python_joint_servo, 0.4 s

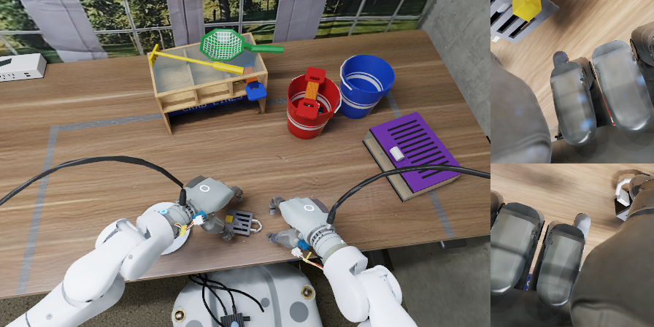R joints -86 -37 -25 -140 -61 -36 25, 364 -93 47, 9 26 -96, -96 26 -2, 44, tips -61 -135 235, -57 -189 236, -23 -143 136, -2 -144 133, 17 -150 125. L joints 45 55 49 -126 42 9 -26, 398 6 51, -4 -11 -99, 95 -32 0, 75, tips -88 121 221, -90 210 221, -45 148 126, -24 151 123, -4 157 116. Camera 158 3 772, 46 -6 -89, -15 -99 -1
right.servo_j([-1.505, -0.639, -0.432, -2.440, -1.059, -0.635, 0.434])
right.gripper.move(0.044)
right.move_thumb(-0.061, -0.135, 0.235)
right.move_index(-0.057, -0.189, 0.236)
right.move_middle(-0.023, -0.143, 0.136)
right.move_ring(-0.002, -0.144, 0.133)
right.move_little(0.017, -0.150, 0.125)
left.servo_j([0.780, 0.952, 0.854, -2.197, 0.737, 0.161, -0.451])
left.gripper.move(0.075)
left.move_thumb(-0.088, 0.121, 0.221)
left.move_index(-0.090, 0.210, 0.221)
left.move_middle(-0.045, 0.148, 0.126)
left.move_ring(-0.024, 0.151, 0.123)
left.move_little(-0.004, 0.157, 0.116)

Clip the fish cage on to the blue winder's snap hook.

right.servo_j([-1.507, -0.842, -0.320, -2.465, -1.046, -0.455, 0.392])
right.gripper.move(0.054)
right.move_thumb(-0.062, -0.133, 0.235)
right.move_index(-0.058, -0.193, 0.236)
left.servo_j([0.741, 0.824, 0.999, -2.239, 1.026, 0.319, -0.650])
left.gripper.move(0.078)
left.move_index(-0.090, 0.209, 0.221)
